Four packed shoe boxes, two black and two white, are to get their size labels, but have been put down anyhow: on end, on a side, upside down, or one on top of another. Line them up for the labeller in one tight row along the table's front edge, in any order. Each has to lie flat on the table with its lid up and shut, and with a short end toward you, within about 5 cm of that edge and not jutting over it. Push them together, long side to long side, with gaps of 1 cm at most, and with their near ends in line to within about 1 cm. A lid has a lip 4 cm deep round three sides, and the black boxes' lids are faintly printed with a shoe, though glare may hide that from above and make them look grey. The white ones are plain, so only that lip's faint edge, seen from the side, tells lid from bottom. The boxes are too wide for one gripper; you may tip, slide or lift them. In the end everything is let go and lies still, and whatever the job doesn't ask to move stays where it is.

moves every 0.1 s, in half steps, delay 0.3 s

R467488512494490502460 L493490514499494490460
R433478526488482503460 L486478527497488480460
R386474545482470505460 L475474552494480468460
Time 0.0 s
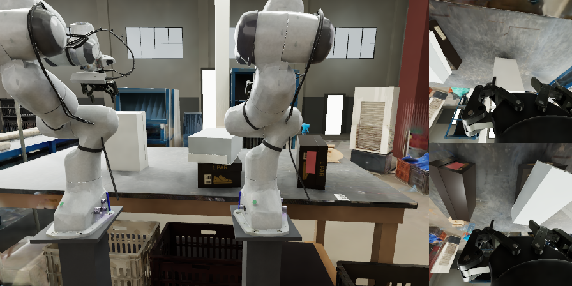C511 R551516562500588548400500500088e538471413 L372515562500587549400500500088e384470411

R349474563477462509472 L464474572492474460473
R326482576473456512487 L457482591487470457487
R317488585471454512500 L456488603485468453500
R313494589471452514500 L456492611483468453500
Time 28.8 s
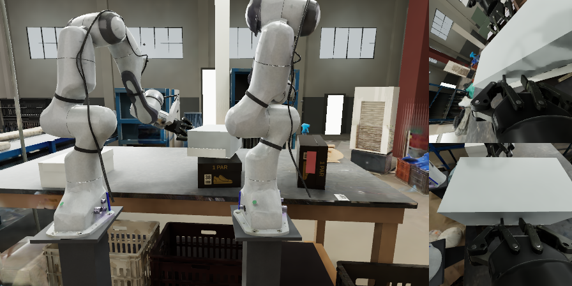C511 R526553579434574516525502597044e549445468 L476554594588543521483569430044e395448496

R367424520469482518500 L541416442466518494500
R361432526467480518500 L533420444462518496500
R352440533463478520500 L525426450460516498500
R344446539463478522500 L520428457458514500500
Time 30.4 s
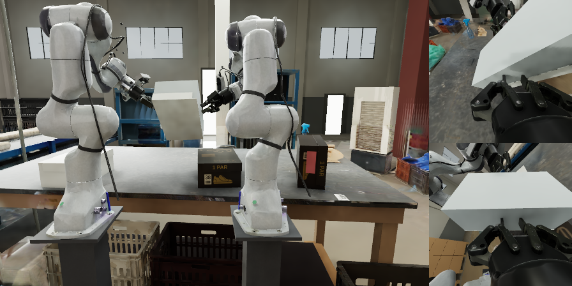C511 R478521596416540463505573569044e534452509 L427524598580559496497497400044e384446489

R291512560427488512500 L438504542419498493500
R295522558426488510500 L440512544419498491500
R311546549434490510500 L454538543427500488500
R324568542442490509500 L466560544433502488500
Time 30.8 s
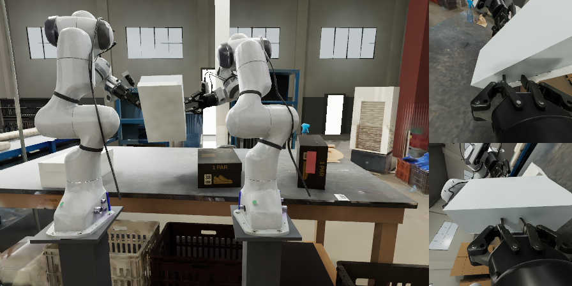C511 R456520605415520451500592538044e526465527 L405522602581555482506462408044e378451504

R350602531454492509500 L492592539447504489500
R369622524462494508500 L512614535455504489500
R395638512477496509500 L538630530469506488500
R412644505485496511500 L555636523479506489500
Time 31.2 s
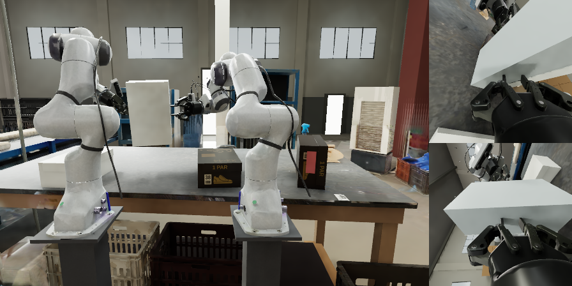C511 R437527612416505447501600508044e520482540 L386529605584546472510435425044e369463521

R424630496491496513500 L565622520485508489500
R427618492497496512500 L571608518491508490500
R429592490499496514500 L573580516495508490500
R429570488501496514500 L575560514495508490500
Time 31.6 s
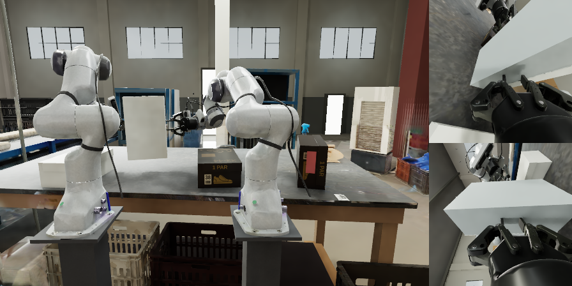C511 R431548615416501446503600496044e517499548 L381550607586540468510425434044e364475532

R431546488501496514500 L575538514496508492500
R433532488501498512500 L575524512495510490500
R437524486501498512500 L573516512496510492500
R439522485501498512500 L573514510496510492500
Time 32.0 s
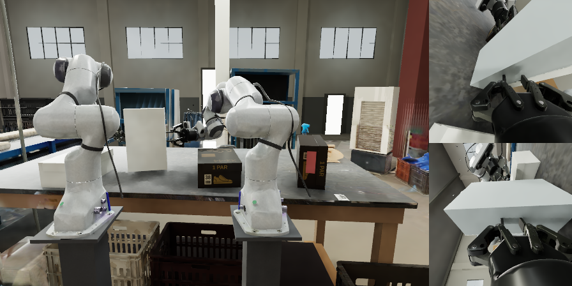C511 R430563616416499445502600495044e517510551 L380565608586539468510425435044e363481537

R439524483501498512500 L571516508496510492500
R441526483501498510500 L569518508496508492500
R441528483501498510500 L567520508496508492500
R443530483501498510500 L565522508496508492500
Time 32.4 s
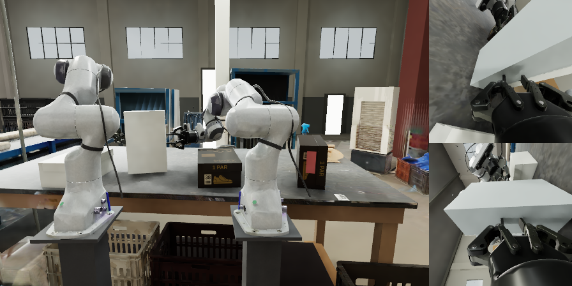C511 R430565616416499445502600495044e517513551 L380566608586540468510425435044e363483538

R443532481501496510500 L565522508496508492500
R445534481501496510500 L565524508496508492500
R445530479501496510500 L565518508496508492500
R445524479501496510500 L565514508496508492500
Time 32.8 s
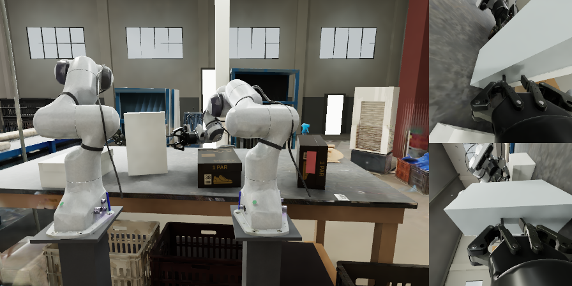C511 R430567617416500446503600496044e517514551 L380569608586540468511425435044e363483538

R445524479501496510500 L565514508496508492500
R445524479500496508500 L565514508496508492500
R445524479500496508500 L565514508496508492500
R445524479500496508500 L565514508496508492500
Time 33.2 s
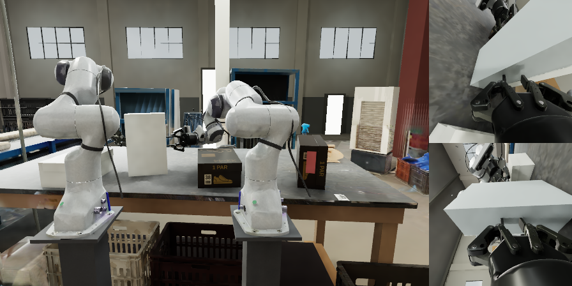C511 R430568617416500446502600496044e517515552 L380570608586540468511425435044e363484538

R445524479500496508500 L565514508496508492500
R445524479500496508500 L565514508496508492500
R471514488500498506500 L534508504498504496500
R498504496500500502500 L506502500500502498500
R514502499 L488500497
R530500502500500500500 L472500494500500500500
R540506502510498501500 L461502492508500502500
R546516497518496503500 L453506491518500503500
R542528494545492507500 L457512490541500508500
R535536490569488510500 L467518488559500511500
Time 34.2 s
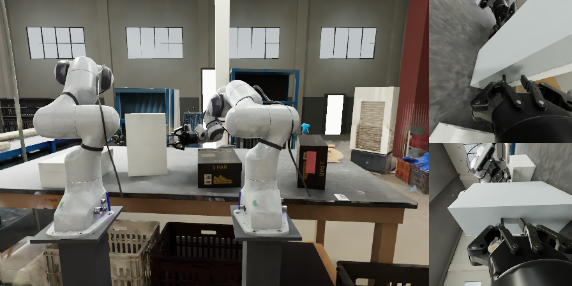C511 R431566618415500447502600497044e518514552 L380569609586541468511426434044e363483538

R525538489585486511500 L481516481573500514500
R521538487591486509500 L491510475577500516500
R517536485595486507500 L498508472579498515500
R517538481595488507500 L506508474581498513500
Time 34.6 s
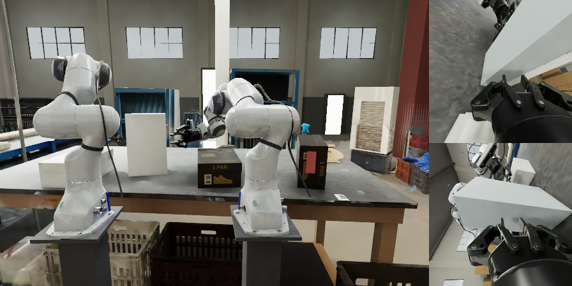C511 R435566620416509446498598521044e519510551 L374570611585549479513443419044e363478534

R519536479594488505500 L509510475581498513500
R523538475594488505500 L509512477581498515500
R524538473594488503500 L509514479579498515500
R524536469594488503500 L509512481579498515500
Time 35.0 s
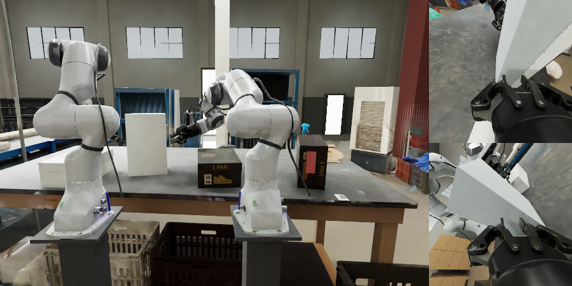C511 R434567622417531453491576565044e516498547 L372570612581559503516484403044e367465523

R524536467592490501500 L509510483579498515500
R522534467592490501500 L507508486579498517500
R516530467584492503500 L505508486573498516500
R512526469574494504500 L503506488565500516500
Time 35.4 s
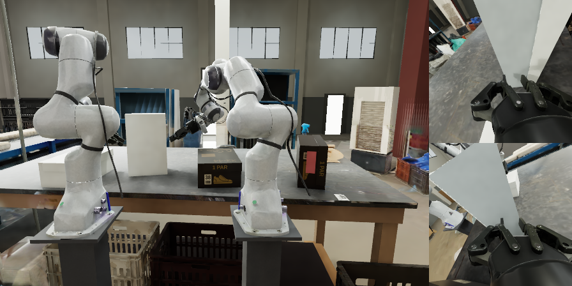C511 R434567624417548471487534593044e513482538 L373570612576557531517529406044e370456513

R508526471568496504500 L503504490559500515500
R505526476566496504500 L504502494557500513500
R501524478564496504500 L506502496557500513500
R499524480564496504500 L508500496557500511500
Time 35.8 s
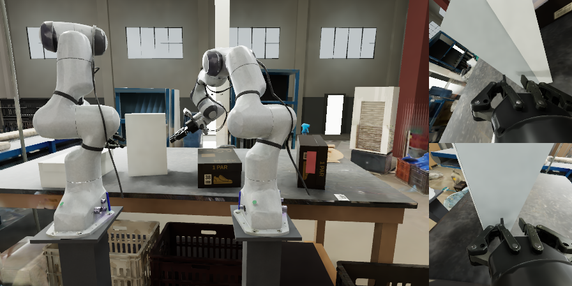C511 R435568623417555495485486598044e513470528 L375571611572544554514567427044e371453508

R497522482566498504500 L510500497557500509500
R497520484566498504500 L512502497557500509500
R491522482558498503500 L514510501548502507500
R487522483548498501500 L518518503542502506500
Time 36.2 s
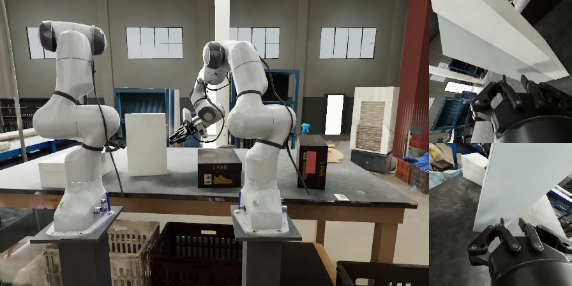C511 R434569622415551512487457589044e513465523 L376570611569533565509584447044e370453507

R481520485532498500500 L522520507526502502500
R477518487518498499500 L525518509514500499500
R473516490510498497500 L529514508506502498500
R471516490506498498500 L531510508
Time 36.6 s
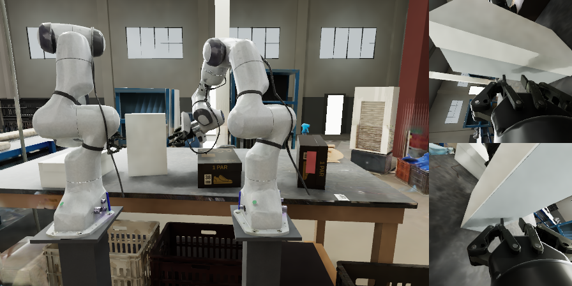C511 R432570621414543526489433574044e513464521 L378569611568519571505595470044e368455509

R453508479504492502500 L550506501502508496500
R434500464502486506500 L572504496502516494500
R407490445501480512500 L603500486502524492500
R380480427501474516500 L635496478503532490500
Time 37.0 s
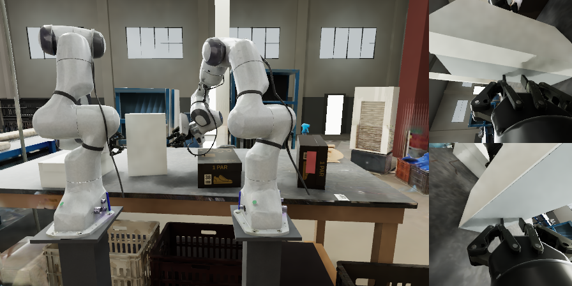C511 R431570620415543529489430571044e513464520 L380570612567516573505596474044e368456511

R380480427501474516500 L635496478503532490500
R380480427499474516500 L635496478503532490500
R380480427499474516500 L635496478501532490500
R382480427499476516500 L635496478501532490500
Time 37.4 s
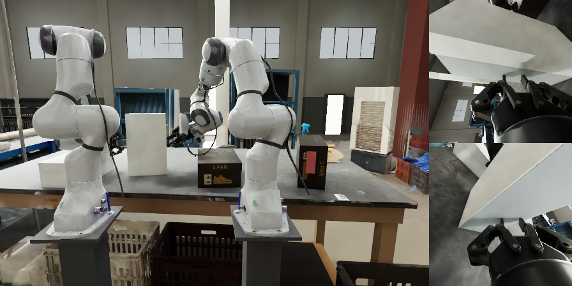C511 R431570620415543529488430570044e513463520 L380570612567516573505596474044e368456511

R382480427499476516500 L635496478501532490500
R382480427499476516500 L635496478501532490500
R382480429499476516500 L635496478501532490500
R382480429499476516500 L635496478501532490500
R382468431499476518500 L633484480503532490500
R382454433499476518500 L631470482503532488500
R386442434499476518500 L627456483503532488500
R390430438499476518500 L625440483503532488500
R396422436495476516500 L623430479497532488500
R402418434489478513500 L621426475491532486500
R403420421478482507500 L622426465477532487500
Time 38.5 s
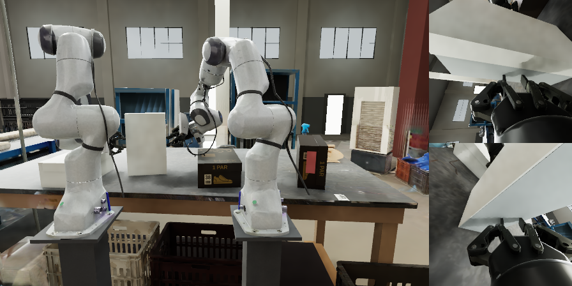C511 R430569620414543529488429570044e513463520 L379569612566516573504597475044e368455510

R403424411470486502500 L622428455469528488500
R404436401460492496500 L623438447457526490500
R404446395452494495500 L623446443451524491500
R406462391448496493500 L623462441446522493500
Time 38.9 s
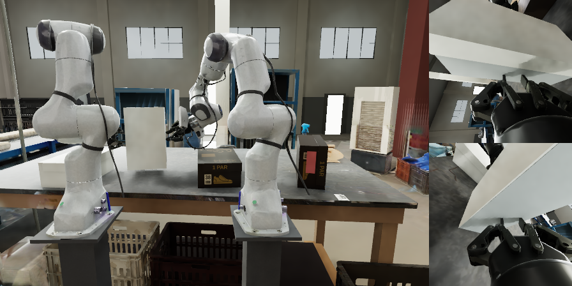C511 R430561619415544527488433573044e515460516 L379561613568517572506596471044e371452504

R408474393445496491500 L623474441444522495500
R410488395445496491500 L623488441442522495500
R410498397443498489500 L623498441440522497500
R410506397439498489500 L619508443436520500500
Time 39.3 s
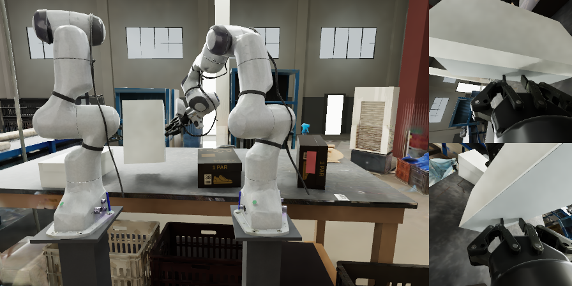C511 R430555613420556522489451587044e516455509 L378556608566533567507587451044e376447493

R410510399437498490500 L617516443434520500500
R408516405435500492500 L615524445430520502500
R409520413433500492500 L613530449428520504500
R407528423433500492500 L610542454426520506500
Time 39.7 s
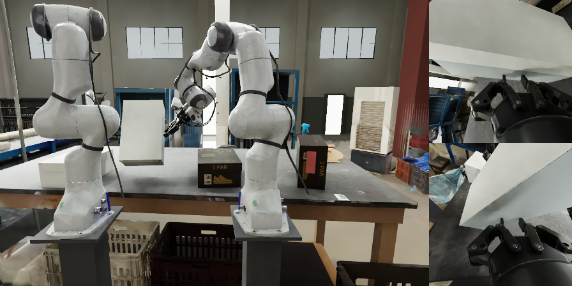C511 R430558605428569510493477597044e517454506 L378558602564553556506569428044e379445486

R404538433433500492500 L606552456426520508500
R402548442434498494500 L600564458426520510500
R403556448434498494500 L598572458426520510500
R403566452434498496500 L596582458427520512500
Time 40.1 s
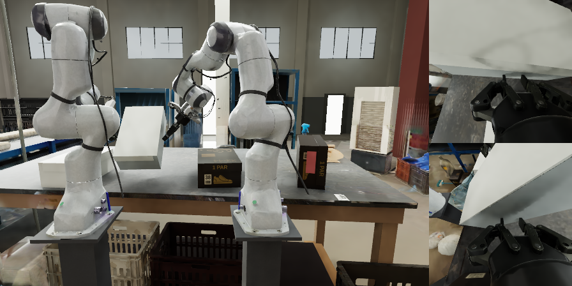C511 R431562595434575492499509600044e516454507 L378563595559573535502542409044e381445486

R407570455434498498500 L596586456424522510500
R407580459436498502500 L596590458426522510500
R410586463438498504500 L596594460430522510500
R408582473450498507500 L596590466440520505500
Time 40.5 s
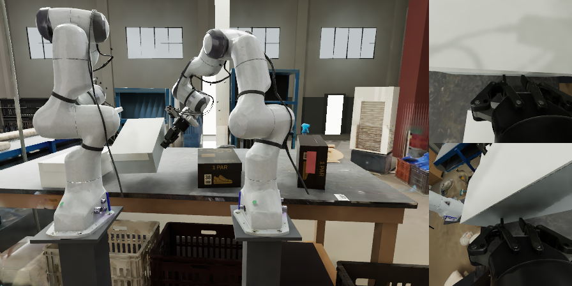C511 R430573585439572468505544589044e512460515 L377576588547588505497507400044e379447495

R407574481460498508500 L595584472450518503500
R405556491471498512500 L593566479462514498500
R404538498479500513500 L591550481470512496500
R404518502485500515500 L591532483475508491500
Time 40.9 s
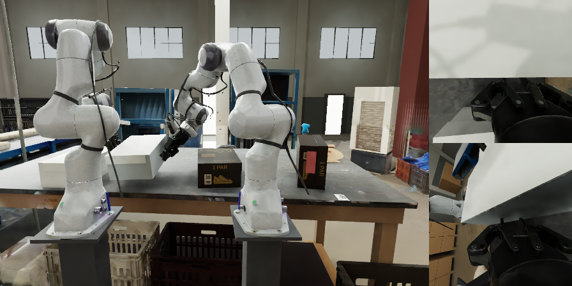C511 R431586580441565452508564577044e508469524 L377588584538591482493484402044e377452507

R404504504489500517500 L591520483479508491500
R408496503491502517500 L589512483483508491500
R410494503491502517500 L587508483483508491500
R412494503493502516500 L587508483485506491500
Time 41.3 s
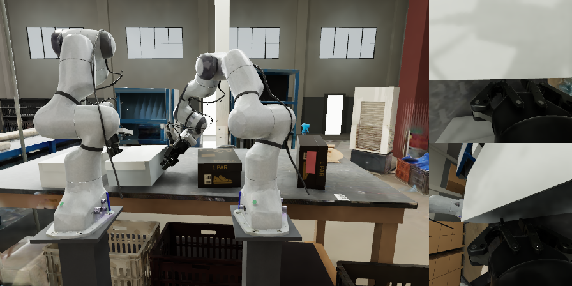C511 R431596578443562446509570571044e505476530 L377597583535590474491475404044e376457515

R414496505493502516500 L585510483486506493500
R414500505493502516500 L583512483486506493500
R416502507493502516500 L583514485486506493500
R418506507495502516500 L581516485486506493500
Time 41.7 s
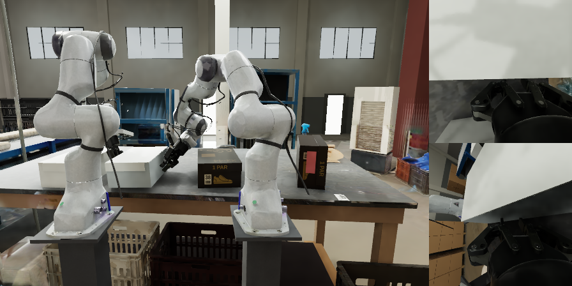C511 R430597578443562446509570571044e505477531 L377599583535590473491474404044e375458517

R420506507495502514500 L581516487488506493500
R420508507495502514500 L579518487488506493500
R420510509497502514500 L579518487488506493500
R420508509497502514500 L579516487488506493500
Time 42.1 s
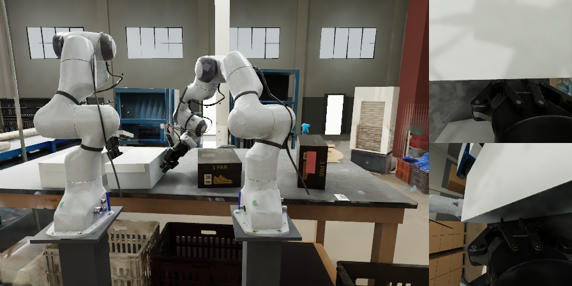C511 R431599578443561445509571570044e505478531 L377601583535589472491474404044e375459518

R420506509497502514500 L579516487488506493500
R420506509497502514500 L579516487488506493500
R420504509497502514500 L579516487488506493500
R420504509497502514500 L579516487488506493500
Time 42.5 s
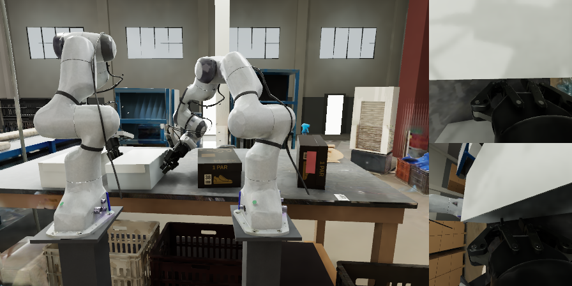C511 R431600578443561445509571570044e504479532 L377601583535589472491473404044e375459518

R420502509497502514500 L579516487488506493500
R420502509497502514500 L579516487488506493500
R420502509497502514500 L579516487488506493500
R454502505497502510500 L548510491492504494500
R488502501498500504500 L518504495498502498500
R502502498500500502500 L498502498
R518504495500498500500 L480500501500500500500
R516506493 L466498502
R517512487500496502500 L456496505
R517518485 L460480504
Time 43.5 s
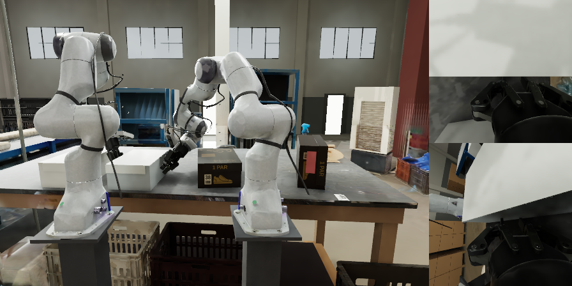C511 R431600578443562445508570571044e504479532 L377601583535589472491473404044e375459518

R515522483 L468464504
R513522483498494502500 L476444503
R511520485498494502500 L480432501
R507520486498494502500 L480418499
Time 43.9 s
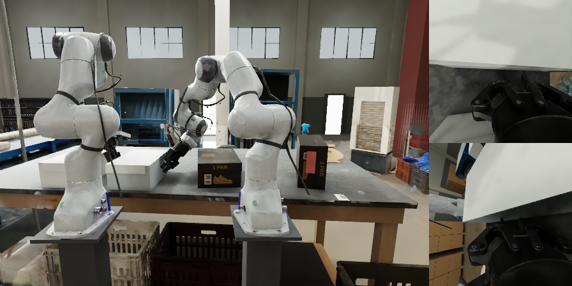C511 R431599579443562446509570571044e505478531 L373600583535590473493474404044e375459518

R505520486498494502500 L478408497
R501520486498494502500 L476398495
R499520488498494502500 L476394495
R491520490498494502500 L476406495496502504500
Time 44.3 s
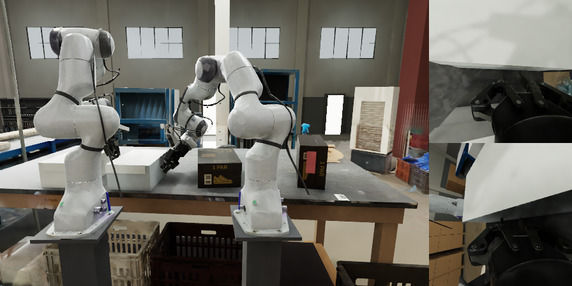C511 R431599579443562446509570571044e505478531 L372591584537589474492475403044e375456513

R483520491498494502500 L476422495494500506500
R466520494 L476440495494500506500
R450522495 L476452495492500506500
R426524500 L476460497492500506500
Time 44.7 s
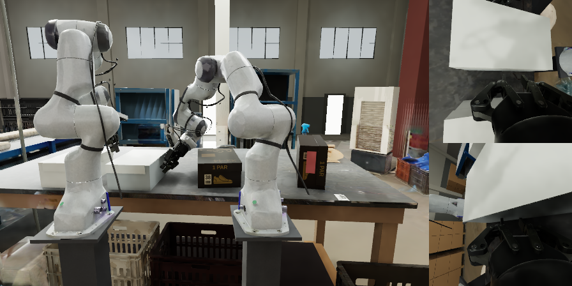C511 R430599578443562446508570571044e505478531 L372575584538589475490477403044e377451505

R406530503 L476464497492500508500
R394534506496498500500 L476476497492500508500
R388540508 L476486497494498508500
R398542510 L478494497494498508500
